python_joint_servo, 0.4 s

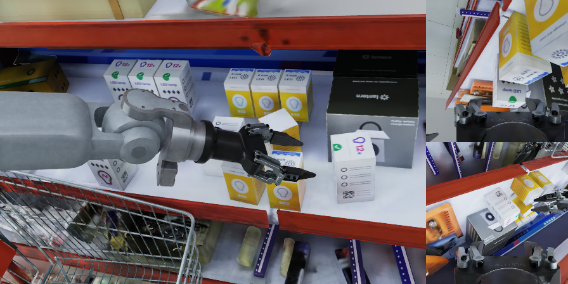R joints 11 -25 -61 126 -65 12 12, 417 -328 201, 79 45 -42, -16 80 57, 71. L joints -38 -57 88 -95 92 -5 -10, 535 -120 130, 28 -82 -50, 94 33 -1, 76. Camera -3 -188 705, 68 28 -68, 20 -96 -20
right.servo_j([0.188, -0.435, -1.070, 2.190, -1.134, 0.216, 0.215])
right.gripper.move(0.071)
left.servo_j([-0.669, -0.990, 1.543, -1.665, 1.598, -0.079, -0.183])
left.gripper.move(0.076)

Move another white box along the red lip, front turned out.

right.gripper.move(0.072)
left.servo_j([-0.629, -1.065, 1.519, -1.469, 1.660, -0.059, -0.394])
